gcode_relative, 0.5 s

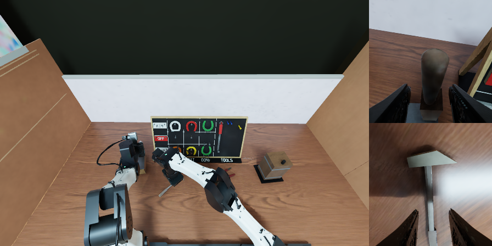R 302 143 38, 0 -2 -100, -75 -66 1, 34. L 447 352 178, 90 19 -40, 21 -98 1, 40. Camera -44 65 849, 69 3 -72, 2 -100 -2

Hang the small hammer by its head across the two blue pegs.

T1 G91 G1 X0.0 Y-2.2 Z-23.7 A-0.6 B0.5 C0.8 S33.8
T2 G91 G1 X-57.6 Y-14.3 Z42.9 A0.5 B-1.2 C0.5 S42.1
